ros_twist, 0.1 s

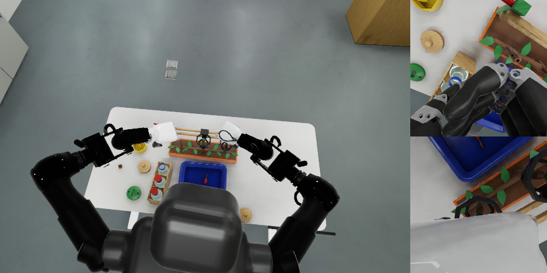R 466 -111 184, -3 0 -100, 58 82 -2, 78, tips -37 112 194, -30 208 191, -41 131 146, -61 134 136, -82 139 129. L 430 147 205, -13 -3 -99, 46 -89 -3, 48, tips 52 103 186, 55 185 196, 56 125 144, 76 130 135, 97 134 126. Camera -5 -34 1180, 44 2 -90, 8 -100 2

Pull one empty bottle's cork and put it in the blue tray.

right_twist: {linear: {x: -0.033, y: 0.028, z: 0.094}, angular: {x: 0.04, y: 0.02, z: 0.00}}
right_gripper: {position: 0.082}
right_thumb: {thumb_x: 0.000, thumb_y: 0.000, thumb_z: 0.000}
right_index: {index_x: 0.000, index_y: 0.000, index_z: 0.000}
right_middle: {middle_x: 0.000, middle_y: 0.000, middle_z: 0.000}
right_ring: {ring_x: 0.000, ring_y: 0.000, ring_z: 0.000}
right_little: {little_x: 0.000, little_y: 0.000, little_z: 0.000}
left_twist: {linear: {x: -0.238, y: 0.049, z: -0.073}, angular: {x: -0.23, y: 0.35, z: -0.40}}
left_gripper: {position: 0.047}
left_thumb: {thumb_x: 0.000, thumb_y: 0.000, thumb_z: 0.000}
left_index: {index_x: 0.000, index_y: 0.000, index_z: 0.000}
left_middle: {middle_x: 0.000, middle_y: 0.000, middle_z: 0.000}
left_ring: {ring_x: 0.000, ring_y: 0.000, ring_z: 0.000}
left_little: {little_x: 0.000, little_y: 0.000, little_z: 0.000}
